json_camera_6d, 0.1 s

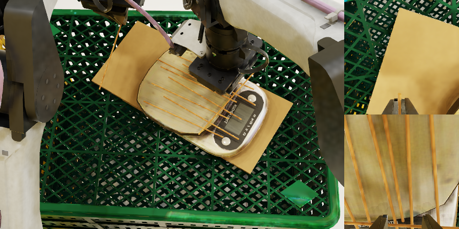R 86 -51 737, 9 41 91, 61 -74 27, 22. L -86 -165 768, 7 38 92, 97 19 -15, 2. Camera 737, -6 -38 -92
{"right": {"position": [0.086, -0.051, 0.737], "rotation": [-0.787, -0.532, 0.313, 0.611, -0.743, 0.273], "gripper": 0.022}, "left": {"position": [-0.086, -0.165, 0.768], "rotation": [0.237, -0.902, 0.360, 0.969, 0.195, -0.150], "gripper": 0.002}}

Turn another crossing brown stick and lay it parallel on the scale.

{"right": {"position": [0.097, -0.065, 0.721], "rotation": [-0.429, -0.813, 0.393, 0.900, -0.421, 0.113], "gripper": 0.022}, "left": {"position": [-0.086, -0.165, 0.768], "rotation": [0.237, -0.902, 0.360, 0.969, 0.195, -0.150], "gripper": 0.001}}
